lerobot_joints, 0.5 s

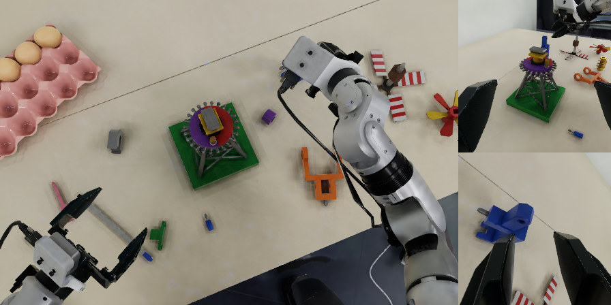R joints -58 -33 13 6 -24 64 40, 437 -199 136, 79 -2 -61, 42 -72 56, 31. L joints -13 52 16 -10 -50 19 -57, 283 161 194, 51 -86 -5, -86 -51 0, 81. Camera 141 53 829, 26 -9 -96, -33 -94 0
{"right_j1.pos": -58.0, "right_j2.pos": -33.0, "right_j3.pos": 13.3, "right_j4.pos": 6.4, "right_j5.pos": -23.9, "right_j6.pos": 63.9, "right_j7.pos": 40.2, "right_grip.pos": 38, "left_j1.pos": -13.1, "left_j2.pos": 52.4, "left_j3.pos": 15.9, "left_j4.pos": -10.4, "left_j5.pos": -49.7, "left_j6.pos": 18.6, "left_j7.pos": -56.7, "left_grip.pos": 99}

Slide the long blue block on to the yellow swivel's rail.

{"right_j1.pos": -58.5, "right_j2.pos": -28.0, "right_j3.pos": -2.4, "right_j4.pos": 15.6, "right_j5.pos": -17.7, "right_j6.pos": 67.1, "right_j7.pos": 39.0, "right_grip.pos": 39, "left_j1.pos": -13.1, "left_j2.pos": 52.4, "left_j3.pos": 15.9, "left_j4.pos": -10.4, "left_j5.pos": -49.7, "left_j6.pos": 18.6, "left_j7.pos": -56.7, "left_grip.pos": 100}
